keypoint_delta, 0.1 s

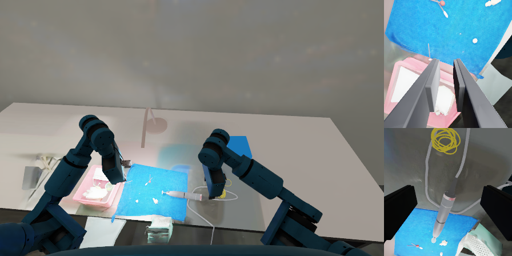R 68 685 374, -4 100 1, 16 2 -99, 72. L -287 657 405, 5 100 2, 36 0 -93, 15. Base. Camera 770, 0 69 73, 100 1 0

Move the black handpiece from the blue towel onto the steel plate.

R459512501498499502479499500 L500500500498500504501500496
